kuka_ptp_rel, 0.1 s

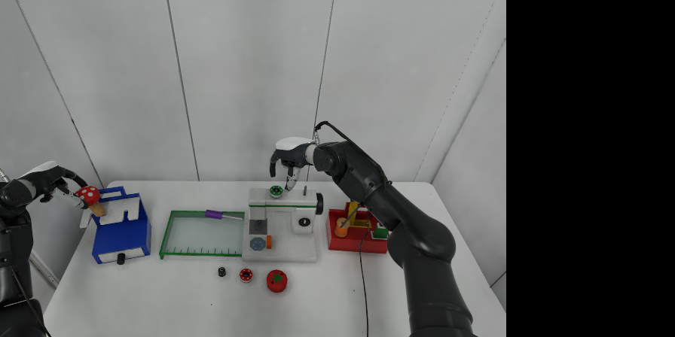R joints -80 -26 62 45 -5 3 37, 626 -63 219, -28 43 -86, 84 54 0, 52, tips -62 115 175, -56 191 167, -41 122 106, -59 127 97, -85 124 93. L joints -45 46 12 19 48 19 -69, 550 442 244, 15 -46 -87, 93 36 -3, 59, tips -4 113 189, -5 192 181, 5 124 115, 24 130 113, 45 130 116. Camera 9 5 828, 74 1 -67, 0 -100 -1

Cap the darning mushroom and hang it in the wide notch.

R: GRIP(58.1)
L: PTP_REL {A1 -0.04, A2 -0.03, A3 -0.07, A4 -0.07, A5 0.07, A6 0.16, A7 -0.11}
L: GRIP(13.1)
